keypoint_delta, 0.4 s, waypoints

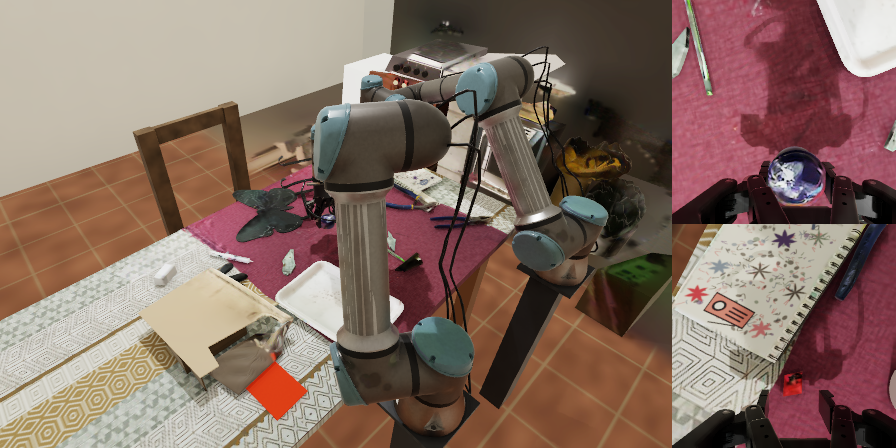R 123 817 1391, 0 100 0, -29 0 -96, 54. L -28 815 1015, 1 100 0, -87 0 -49, 54. Camera 875, 0 63 78, 100 0 0

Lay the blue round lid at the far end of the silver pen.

L617505505534500524466500477
